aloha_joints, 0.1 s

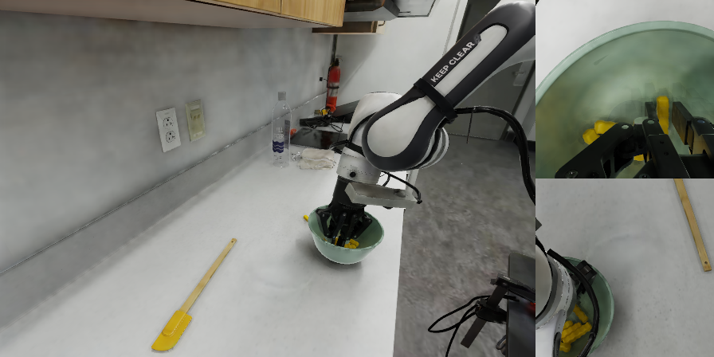R joints -24 24 28 -131 13 154 29, 535 82 34, 2 29 -96, 62 75 24, 21. Camera 362 540 456, 56 -68 -47, -77 -64 1
[-0.423, 0.416, 0.488, -2.281, 0.222, 2.681, 0.502, 0.24]

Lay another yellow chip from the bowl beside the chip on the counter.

[-0.413, 0.444, 0.480, -2.266, 0.211, 2.696, 0.505, 0.23]
